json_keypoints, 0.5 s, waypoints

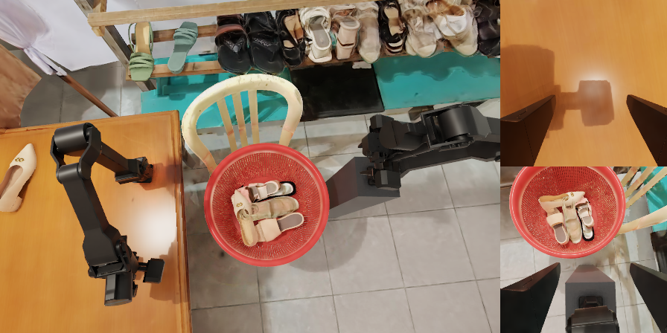R -3 -277 202, 1 41 -91, 100 -3 0, 71. L -317 372 59, -31 19 -93, 9 98 16, 74. Camera -229 16 921, 27 2 -96, 1 -100 -1
{"right": {"points": [-4.3, -326.1, 311.5, -48.1, -275.2, 202.3, 42.4, -277.9, 202.3]}, "left": {"points": [-279.2, 349.8, 170.9, -312.4, 418.3, 66.9, -321.2, 326.1, 51.4]}}

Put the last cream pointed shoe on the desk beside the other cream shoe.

{"right": {"points": [-3.4, -322.8, 311.2, -47.1, -273.3, 201.2, 43.8, -276.0, 201.4]}, "left": {"points": [-233.3, 259.1, 174.4, -296.3, 310.8, 74.2, -236.0, 241.9, 46.4]}}
